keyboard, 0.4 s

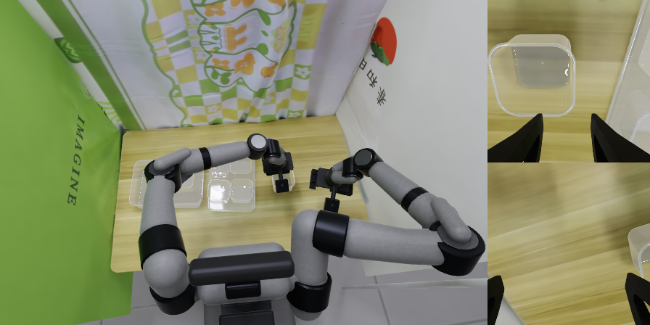R 274 962 327, 0 100 0, -98 0 20, 89. L 103 1000 405, 1 100 0, -99 1 -12, 35. Camera 1126, -1 91 41, 100 2 0

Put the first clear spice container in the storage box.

L> a3 f20 w2
